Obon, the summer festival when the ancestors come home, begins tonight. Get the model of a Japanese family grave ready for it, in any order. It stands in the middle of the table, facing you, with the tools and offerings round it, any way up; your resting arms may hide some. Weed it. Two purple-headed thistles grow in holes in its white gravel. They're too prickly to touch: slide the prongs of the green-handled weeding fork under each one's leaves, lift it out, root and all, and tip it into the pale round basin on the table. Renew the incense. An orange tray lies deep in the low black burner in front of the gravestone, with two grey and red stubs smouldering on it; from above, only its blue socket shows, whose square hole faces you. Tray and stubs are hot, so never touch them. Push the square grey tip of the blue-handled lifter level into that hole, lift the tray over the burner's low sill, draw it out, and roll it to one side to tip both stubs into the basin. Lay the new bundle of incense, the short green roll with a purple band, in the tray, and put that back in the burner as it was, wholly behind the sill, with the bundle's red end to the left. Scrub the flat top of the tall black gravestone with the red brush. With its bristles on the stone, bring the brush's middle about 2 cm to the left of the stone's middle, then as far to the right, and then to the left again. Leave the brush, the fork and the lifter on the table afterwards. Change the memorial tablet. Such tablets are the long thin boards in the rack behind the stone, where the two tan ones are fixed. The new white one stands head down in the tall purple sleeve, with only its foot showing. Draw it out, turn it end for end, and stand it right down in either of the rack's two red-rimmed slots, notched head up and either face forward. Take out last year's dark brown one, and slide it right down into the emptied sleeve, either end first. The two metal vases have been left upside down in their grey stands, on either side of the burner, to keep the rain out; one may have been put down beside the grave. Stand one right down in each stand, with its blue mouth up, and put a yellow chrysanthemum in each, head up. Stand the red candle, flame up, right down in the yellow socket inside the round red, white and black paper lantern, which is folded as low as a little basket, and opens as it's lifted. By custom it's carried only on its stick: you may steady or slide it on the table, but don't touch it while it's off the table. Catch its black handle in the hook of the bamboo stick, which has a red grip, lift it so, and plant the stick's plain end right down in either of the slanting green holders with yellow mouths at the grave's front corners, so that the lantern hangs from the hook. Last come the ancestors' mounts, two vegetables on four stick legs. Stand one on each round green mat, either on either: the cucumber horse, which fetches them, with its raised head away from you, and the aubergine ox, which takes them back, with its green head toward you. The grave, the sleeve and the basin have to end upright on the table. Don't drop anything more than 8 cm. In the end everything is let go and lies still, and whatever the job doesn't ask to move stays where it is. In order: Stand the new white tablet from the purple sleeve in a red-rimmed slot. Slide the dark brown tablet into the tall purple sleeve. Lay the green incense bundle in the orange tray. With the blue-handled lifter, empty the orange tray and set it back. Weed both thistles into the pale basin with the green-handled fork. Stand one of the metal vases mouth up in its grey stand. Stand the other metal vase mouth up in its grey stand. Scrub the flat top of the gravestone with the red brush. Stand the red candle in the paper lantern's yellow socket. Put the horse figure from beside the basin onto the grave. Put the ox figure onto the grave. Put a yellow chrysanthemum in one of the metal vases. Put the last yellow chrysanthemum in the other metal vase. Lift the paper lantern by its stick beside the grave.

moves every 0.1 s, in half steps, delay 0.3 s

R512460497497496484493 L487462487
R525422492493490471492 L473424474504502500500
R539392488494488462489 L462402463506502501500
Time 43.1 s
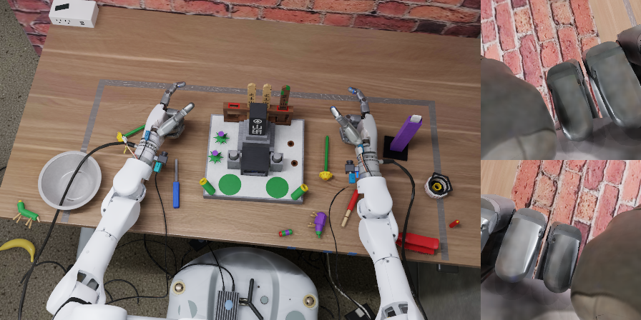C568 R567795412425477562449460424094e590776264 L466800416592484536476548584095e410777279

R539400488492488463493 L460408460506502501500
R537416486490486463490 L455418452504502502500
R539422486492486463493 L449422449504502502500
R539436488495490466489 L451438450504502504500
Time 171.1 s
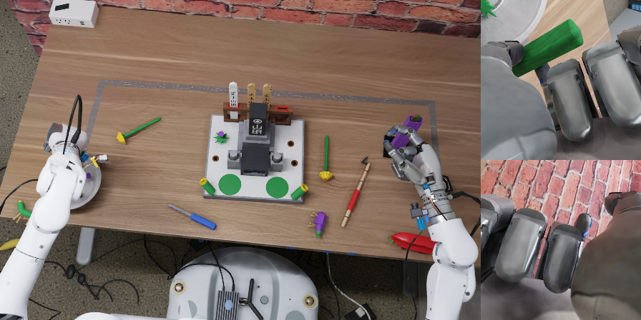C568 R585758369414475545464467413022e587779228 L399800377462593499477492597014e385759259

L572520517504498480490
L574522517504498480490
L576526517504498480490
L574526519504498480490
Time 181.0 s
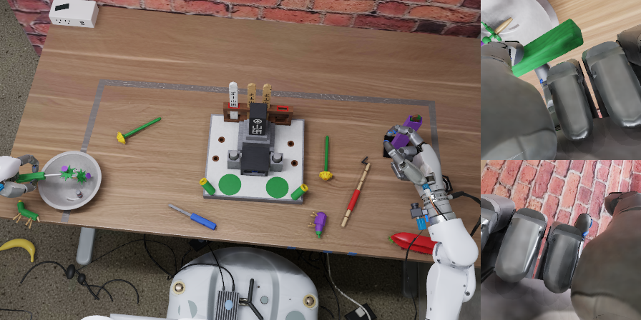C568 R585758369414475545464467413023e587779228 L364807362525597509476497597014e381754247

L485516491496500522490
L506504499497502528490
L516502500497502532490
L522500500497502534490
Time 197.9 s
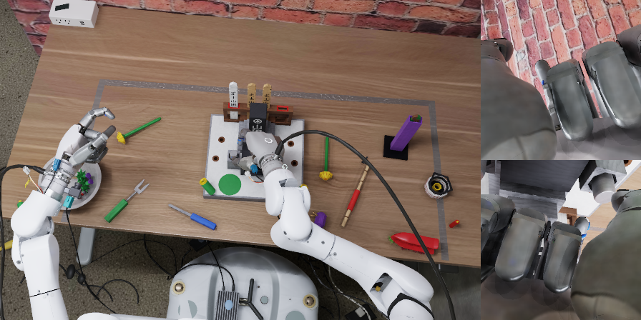C568 R500808382452586517468501405034e586771283 L427759378595482527481536591029e412781243

R492518501e485514489
R492514499e485514489
R496510498498500502495
R498504498498500500495
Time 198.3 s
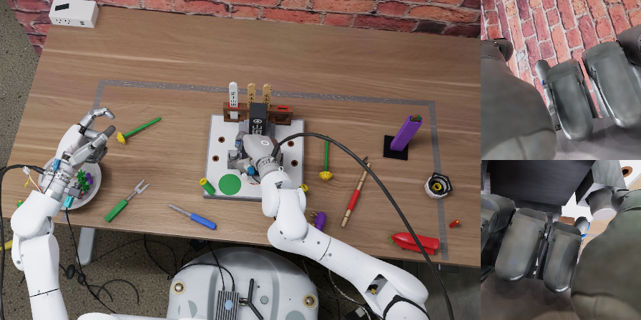C568 R498812383452586517468501405034e584773282 L427758378595482527481536591029e412781243

R500500502498500500489
R500500502500500500489
R500500502500500500489
R500498502500502500491
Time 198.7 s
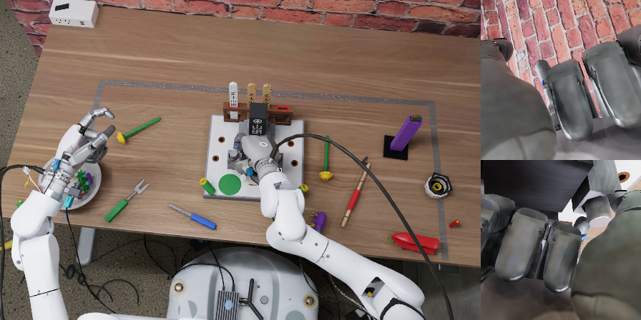C568 R498813382452586516468499405026e583774281 L427758378595482527481536591029e412781243

R500500500500502500492
R500498502500500500495
R500498502500500500495
R500490502500500500505
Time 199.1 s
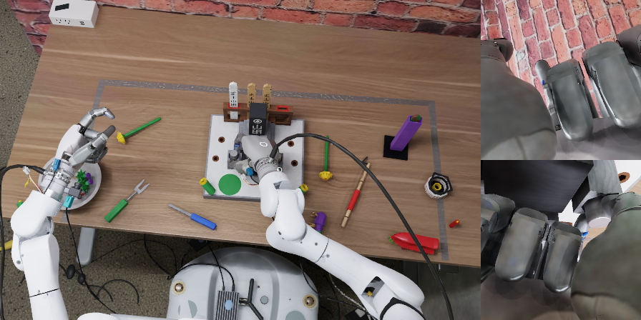C568 R498813382452586516468499405019e583774281 L427758378595482527481536591029e412781243

R500480502
R498464504
R498456504
R498448504
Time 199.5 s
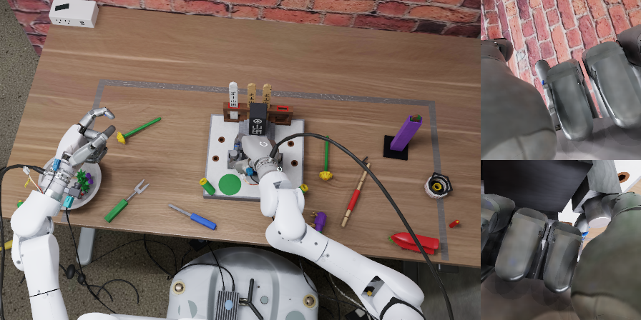C568 R498812382452586515468499405019e583773282 L427758378595482527481536591029e412781243

R498444504e499492514
R498442504e495492515
R498442504
R498462504
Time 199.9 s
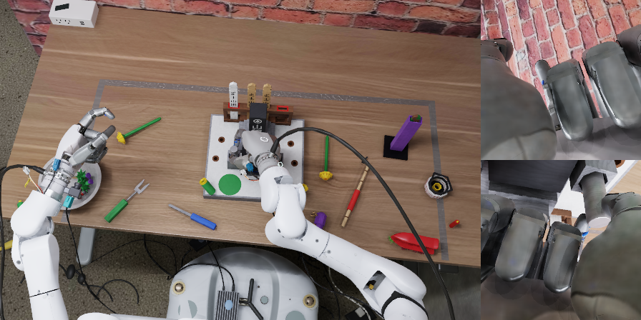C568 R498804382452587515468499405019e583771285 L427758378595482527481536591029e412781243

R496478504
R498496500
hold
hold
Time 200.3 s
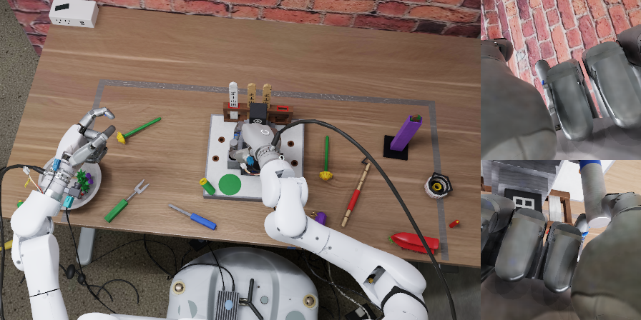C568 R498797383452586515468499405019e583769287 L427758378595482527481536591029e412781243

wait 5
R524474496491500513500 L525462488507494509500
R547448490480498524500 L550426475512490519500
R560442496482502524500 L565424464514492521500
R552450499486502521500 L561446464512492519500
R539462492486500519500 L559460466510492517500
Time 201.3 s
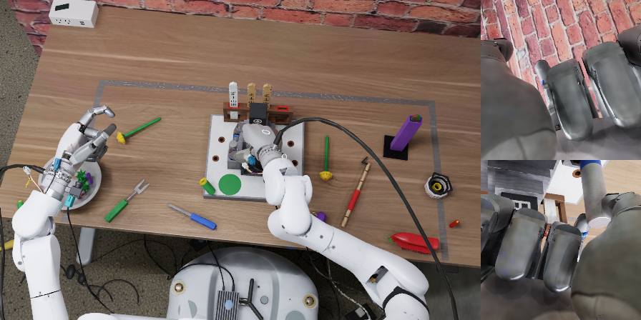C568 R502791381443582507470487406019e587768286 L432749375594488531473528592029e413780239

R530476497491502511500 L540476478505498510500
R528478497491500511500e503506486 L544484476505498510500
R525478490486498517500e502508484 L554488473507494513500
R535472493484502520500 L573482463509494515500
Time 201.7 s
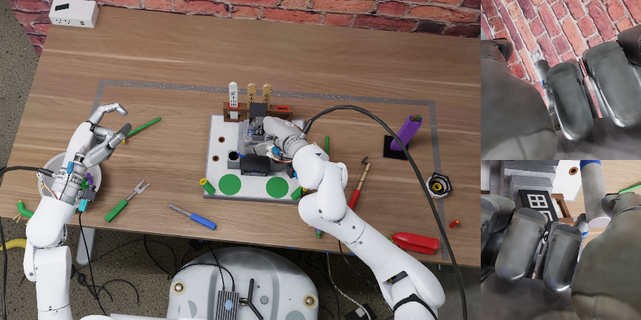C568 R508784380434575501472476407019e591767283 L441741370593497536466518592029e415779232

R528482497491502511500 L550490473507498509500
R524484498491502511500 L551500471507498509500
R523484492486500517500 L557508470507492513500
R531478493484500520500 L575508461509494513500
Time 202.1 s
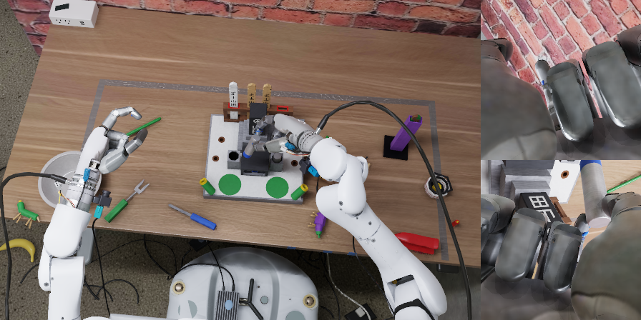C568 R513779378426567494476465409019e592768281 L451738365592503540460509591029e417778226

R524486498489500511500 L552506473505498508500e499484468
R520488496489500511500 L550518473503498508505e497482468
R519486490486500517500 L555530471507496513505
R526482494486502519500 L571536463507496513500
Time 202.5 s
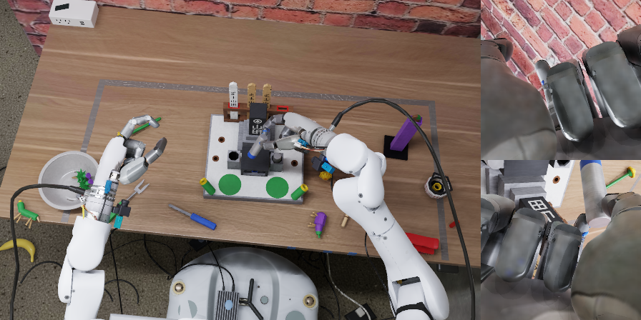C568 R517775376420558488481455413019e593768280 L461739360589509545455499589030e419775219

R518490496491500513500 L548528475503498506500
R516492495489500513500 L544534476503500506500
R515490491485500515500e516490497 L546546476507496511500
R519488490484500518500e520488496 L558560472505494512500
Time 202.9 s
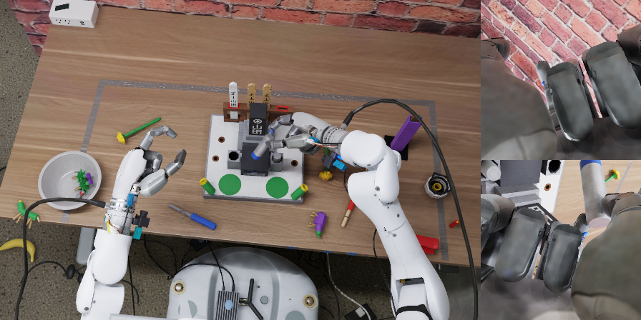C568 R520772374414548483486446417019e594767279 L470744355586514549452490587033e419772213

R520494498489502511500 L540544480501498506500
R518494498489502511500 L536546480501500506500
R511494491485500515500 L535556483505496510500
R513494491484500520500 L542572478505496512500
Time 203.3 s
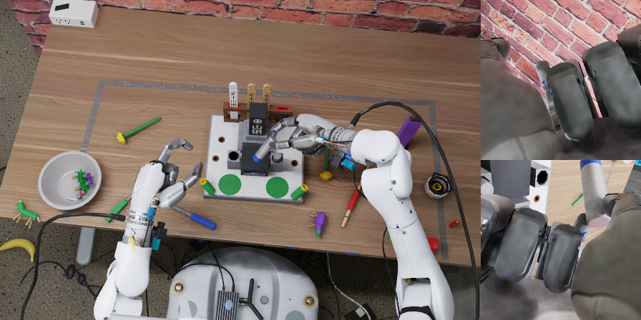C568 R522770373410538479493438422019e595767279 L478752351583518553450481584033e421770210

R510498495489500513500e518490494 L531552485501498506500
R508500495489500513500e520488494 L527554485501498506500
R511500493485500513500 L525562486505494510500
R511498491484500518500 L533578485503494510500
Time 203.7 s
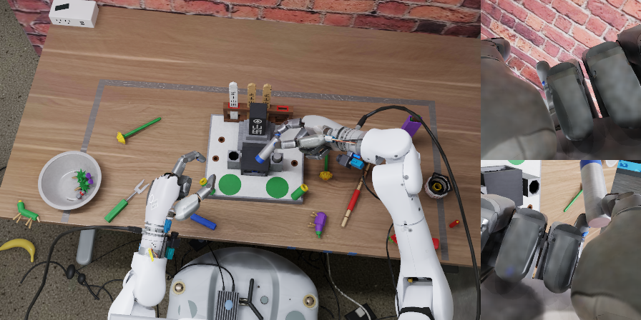C568 R522768371407526475500431427019e596766279 L484761348580522556449475582033e422770209

R508500495489500513500 L523552490
R505502491486500517500 L514524495
R501502486478500526500e507500489 L504504500
R498506484475500531500e507502487
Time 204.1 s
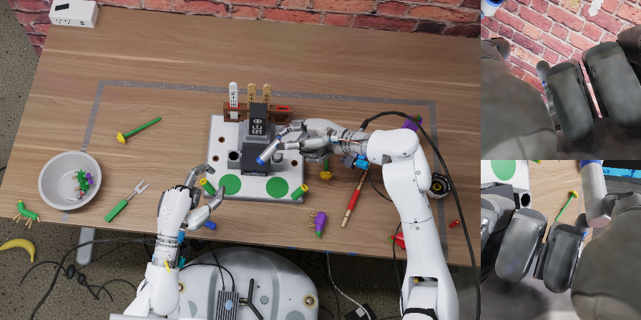C568 R524768369405513473508425434019e598766277 L488772346576525560448469580033e424770208

R503516486474500527500
R495518486475498529500
R487516485473498531500
R481520486473500531500
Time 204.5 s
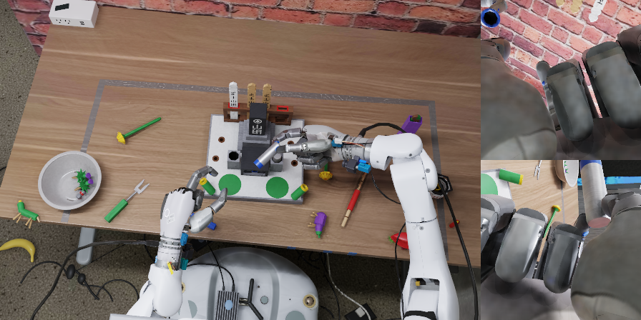C568 R523768366404493471522419445019e597767276 L488772346576524560448469580033e424771209

R477522486473500531500e487516487
R473526487473498531500e487514489
R473536489475498529500
R467534489475500529500
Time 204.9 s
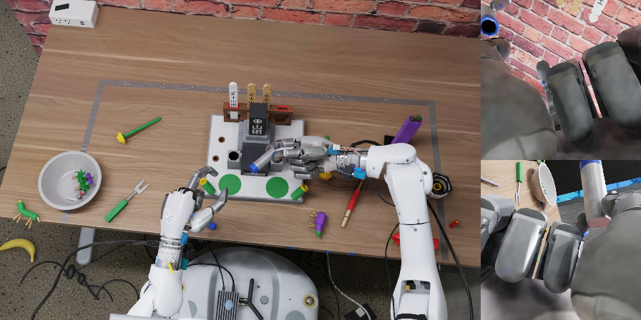C568 R519770363409467473541418460019e592771275 L488772346577524560448470580033e424771209

R465530489478498526500
R471526493482498520500e484510496
R478520496487500515500e494506497
R484520496489500509500
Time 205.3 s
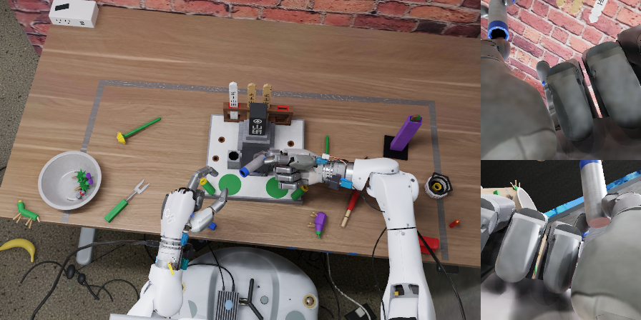C568 R512776361417448479556422474019e588774273 L488772346577524559448470580033e424771209

R488516497491500509500
R488514497493500509500
R488512497493500509500
R488510497493500509500
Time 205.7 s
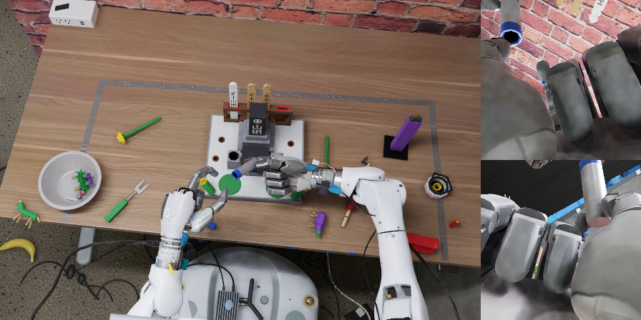C568 R508779360422440483563425480019e585776273 L489772346577524559448470580033e424771209

R488510497493500509500
R492508497495500507500
R498504498e508496499
Re510494501
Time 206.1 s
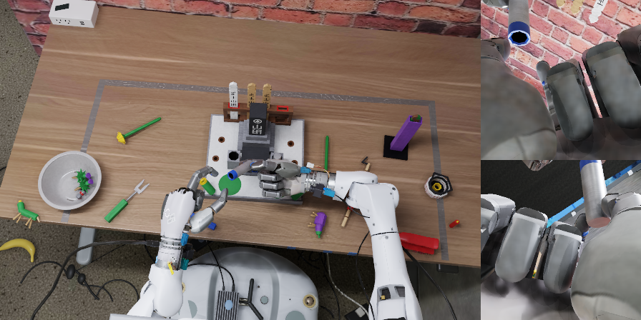C568 R506781360426435486567428483019e583777273 L488772346577524559448470580033e424771209

R504506500
R502504500
hold
hold
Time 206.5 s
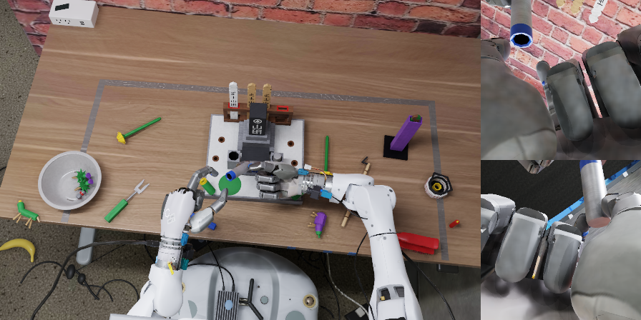C568 R505781360426434486568428484019e583777273 L488772346577524559448470580033e424771209

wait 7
L509506507
L517512514
L515508513
L513506513
L513506511
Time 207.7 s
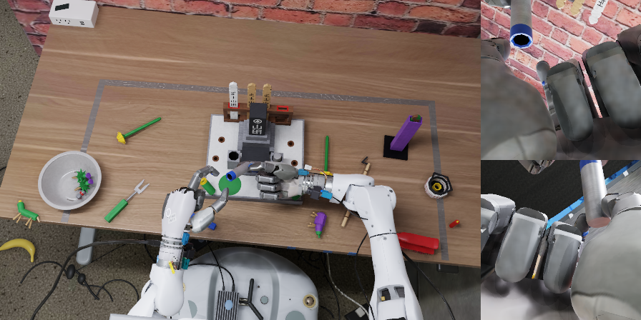C568 R505781360426434486568428484019e583777273 L490774347577525559448470580033e425772210

L513506511502502500500
L509502507
L509502507
L511502507
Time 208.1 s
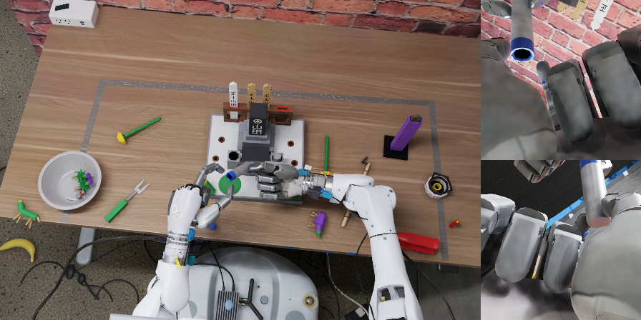C568 R505781360426434486568428484019e583777273 L493775350577525559448470580033e427774213

L509500505
L507500505
L507500505
L502500504500500500495
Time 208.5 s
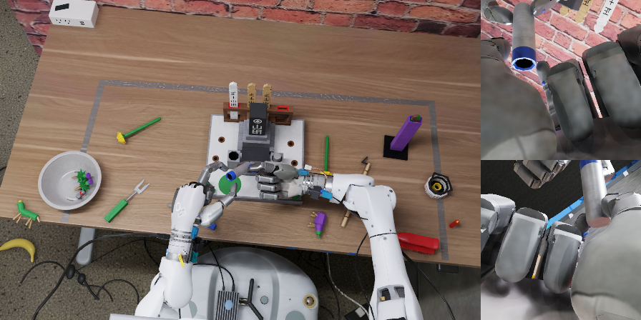C568 R505781360426434486568428484019e583777273 L494776351577524559449469580033e427775214

L500500502500500500495
L500500500500500500489
L500500500500500500489
L500500500500500500489
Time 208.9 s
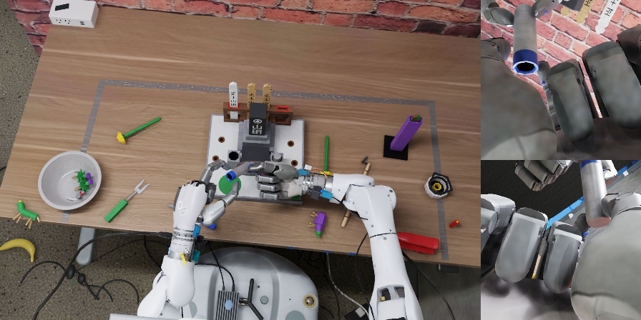C568 R505781360426434486568428484019e583777273 L495776351577524559449469580031e428776215

L500500500500500500491
L500500500500500500492
L500500500500500500495
L500500500500500500495
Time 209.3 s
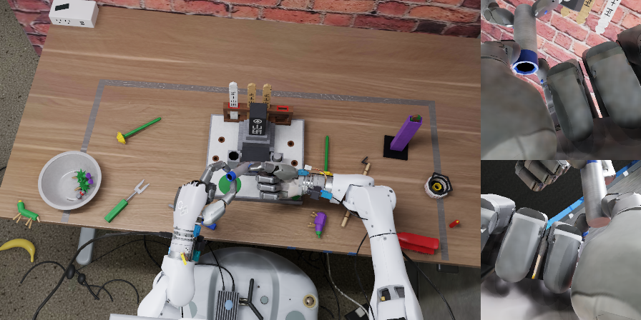C568 R505781360426434486568428484019e583777273 L495776351577524559449469580019e428776215

L500500500500500500505
hold
hold
hold
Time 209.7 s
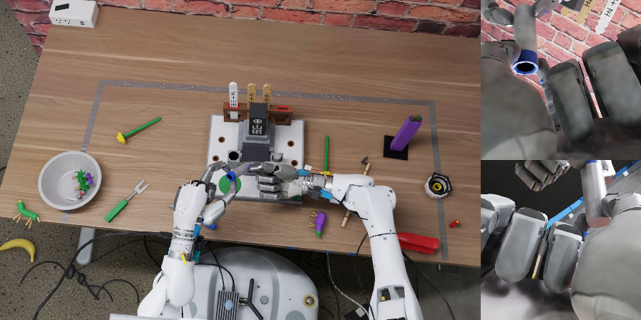C568 R505781360426434486568428484019e583777273 L495776351577524559449469580019e428776215

R500500500500500500521
R500500500500500500521
R500500500500500500512
hold
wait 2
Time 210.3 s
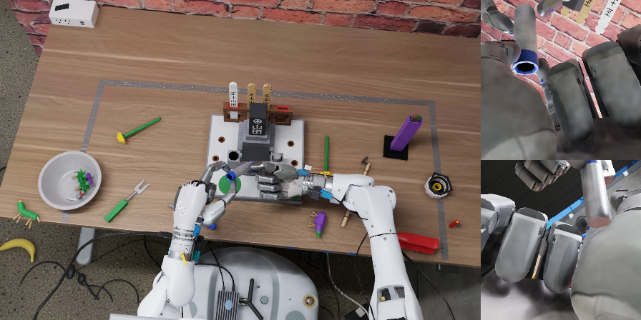C568 R505781360426434486568428484034e583777273 L495776351577524559449469580019e428776215

hold
R516512504
R527524506
R531530507
R516518504
R513514505
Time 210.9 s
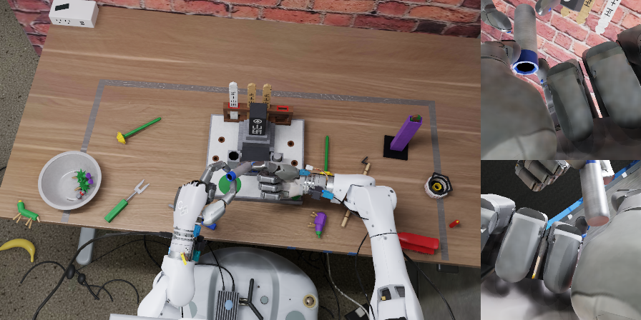C568 R508783360427433486568429484034e584777273 L495776351577524559449469580019e428776215

R512512503e517486510
R514514503e519486510
R514518503
R512514503
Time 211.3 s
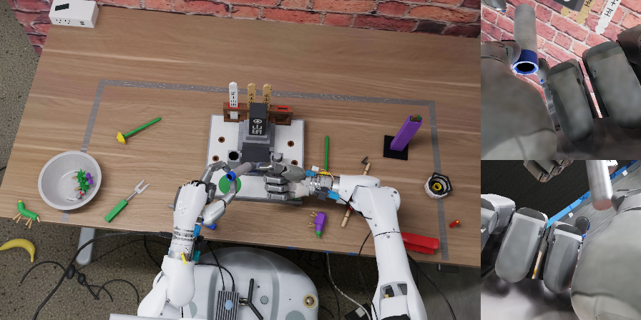C568 R511786361427433487569429484034e585775275 L495776351577524559449469580019e428776215

R510512503
R510510503
R508508501
R504504502e513490505
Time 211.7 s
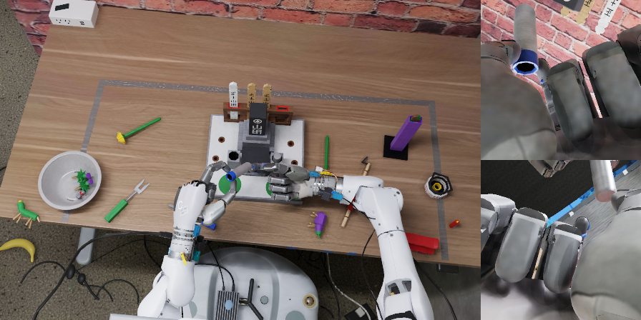C568 R514788361427433487568429484034e587774276 L495776351577524559449469580019e428776215

Re513490505
R500506498
R500504498
hold
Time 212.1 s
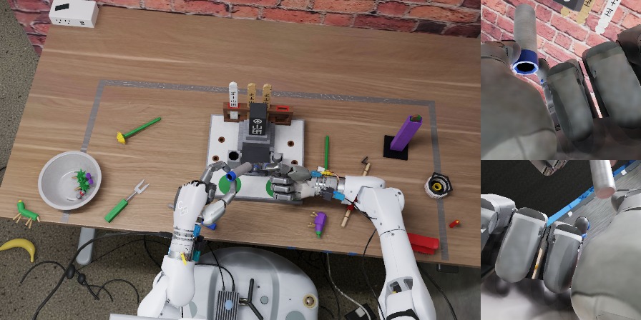C568 R515789362427433487568429484034e588773277 L495776351577524559449469580019e428776215

hold
R518478502509510493500 L499500512493506513500
R539454504517522486500 L500502524484510526500
R534462499511516491500 L492490521492506519500
R535470493511514491500 L494486523494506519500
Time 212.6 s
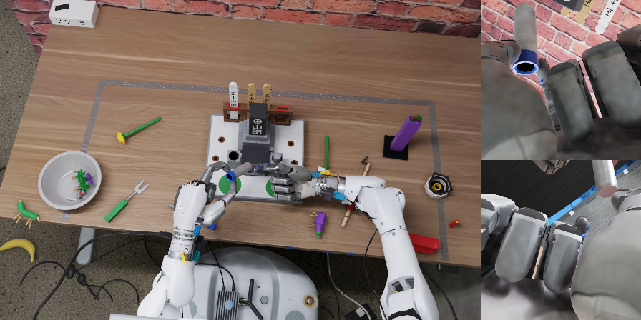C568 R517786363424436488565427478034e591772273 L496778352577532555453471583019e427776216

R542464498515520489500 L499500528487510527500
R536468499513516493500 L494490525494506519500
R538472498513516491500 L495486529494508517500
R548468501515522489500 L499502534486512525500
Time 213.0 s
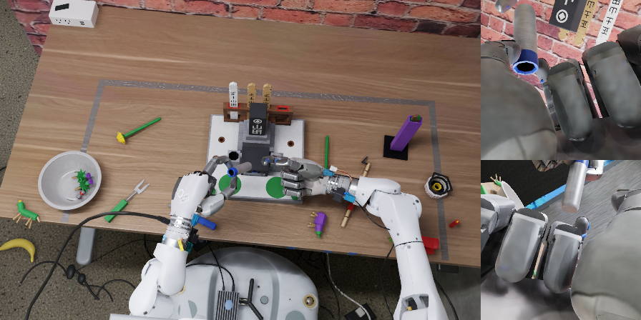C568 R524779363418443492556426463034e596772264 L496778357574548547463471588019e424778221

R542470500513516491500 L495492531494506519500
R544478498511516491500 L497490532496506518500
R554474501515522489500 L499506536486510525500
R546476502513516491500 L499494532492508519500
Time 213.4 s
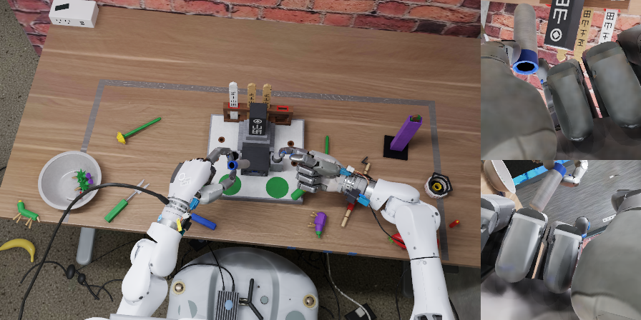C568 R532773364414449497546426450034e600772255 L495779362569562538472474592019e421781231

R546480500513516491500 L499492534494508519500
R557476503515522489500 L500510538488510525500
R546480502511518491500 L499502534494508519500
R548484499511516491500e511490465 L501502534492508519500
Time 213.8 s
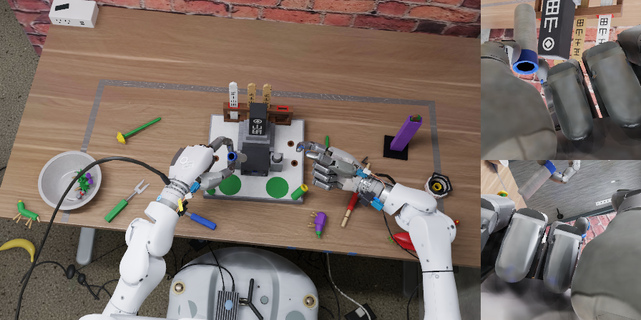C568 R542768365411455504533429438034e602771248 L495782367560575527482480596019e418783244

R558482503515520489500e510490459 L501518536486512525500
R548486501513516491500 L501506534492508519500
R546490500513518489500 L501508534492508521500
R558486503515522487500 L503526534486512525500
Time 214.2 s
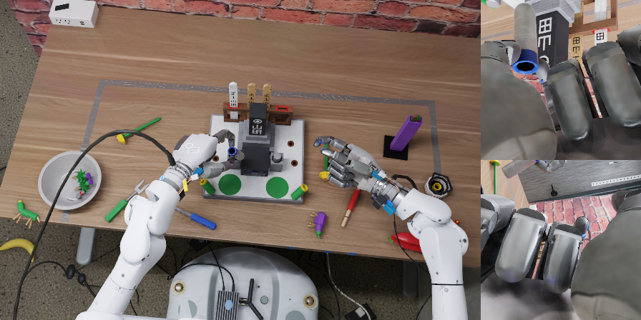C568 R553764366409460512520434427034e603770241 L495785373550585516491486599019e416783259

R546486502511516491500 L501514530492508519500
R546490502513518493500 L501516528494508519500
R557488503517522488500 L502532524488510523500
R569488504519528486500 L500540524490508521500
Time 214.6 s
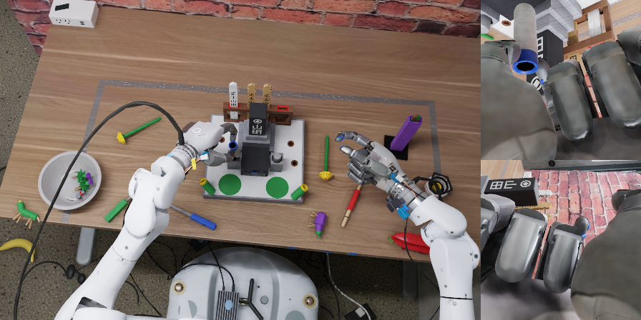C568 R562761367408466520505440420034e602769235 L495789378538592507499493600019e415781274

R563490504519526486500 L502534520493506515500e492482541
R538496500511516493500 L503526508497504508500e488486523
R530496499509514493500 L500510504
R532496501511516491500
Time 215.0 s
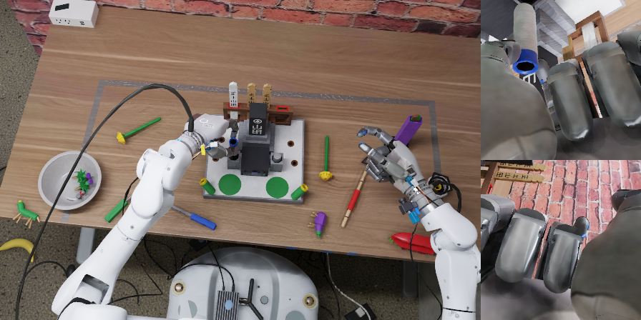C568 R574759368409471531487451414034e600770230 L495796382527596499504500600019e415778282

R532496501511516493500
R522500500508510495500
R516500500508508495500
R518500500508510495500 Le489492507
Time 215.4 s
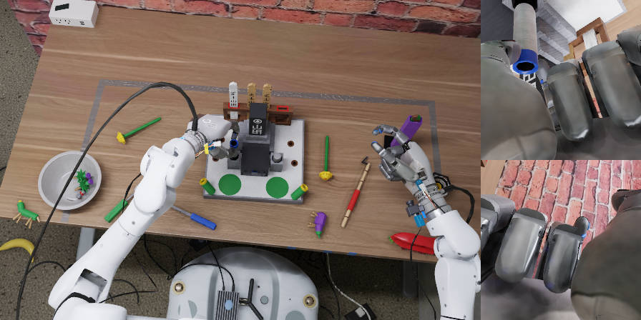C568 R579759368411473537476457413034e598772228 L495797382526597499504500600019e414777284

R518502500506510497500 Le487490507
R516502500506510497500
R516500500506508495500
R516502500506508495500
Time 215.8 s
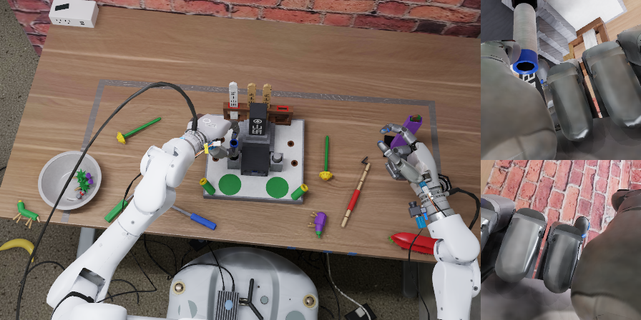C568 R583758368413474542469463412034e595773226 L495798382526597499504500600019e413776284

R512502501504506498500
R506504501
R502504500
R502504500
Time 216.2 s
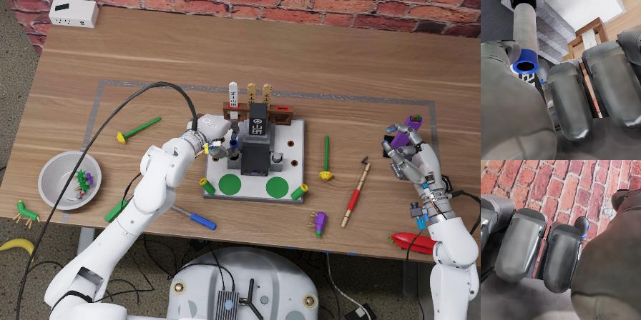C568 R585758369414474545464467413034e594774226 L495797382526597499504500600019e412776285

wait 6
L498506498
L498512496498500500500
L498518496
L498520498
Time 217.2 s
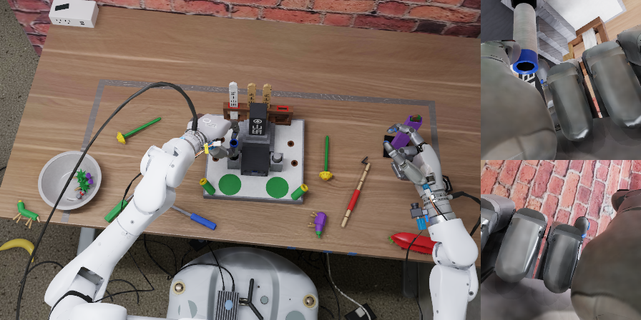C568 R585758369414474545464467413034e594774226 L495797382526597499504500600019e412776284

L500516498
L500516496
L500516498
L500514498
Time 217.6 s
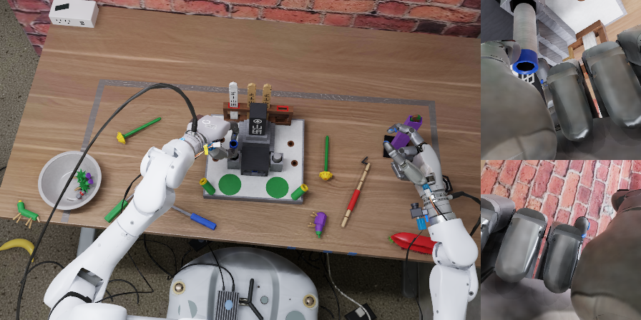C568 R585758369414474545464467413034e594774226 L495800382526597499504500600019e412776284

L500516498
L500518498
L500516496e494496499
L498512498e494496503
